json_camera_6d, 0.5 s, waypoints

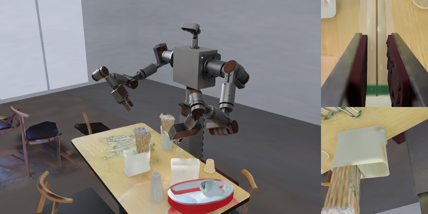R -212 0 1950, 55 80 24, 11 -35 93, 82. L 93 182 1511, -26 56 79, 91 -14 39, 10. Camera 933, 0 -94 -34
{"right": {"position": [-0.212, 0.000, 1.950], "rotation": [-0.831, 0.483, 0.276, 0.108, -0.346, 0.932], "gripper": 0.082}, "left": {"position": [0.093, 0.182, 1.511], "rotation": [-0.328, -0.816, 0.477, 0.909, -0.135, 0.393], "gripper": 0.010}}

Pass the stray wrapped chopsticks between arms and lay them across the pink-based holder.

{"right": {"position": [-0.212, 0.000, 1.950], "rotation": [-0.831, 0.484, 0.276, 0.107, -0.347, 0.932], "gripper": 0.082}, "left": {"position": [0.164, 0.231, 1.414], "rotation": [-0.324, -0.856, 0.403, 0.902, -0.151, 0.404], "gripper": 0.000}}
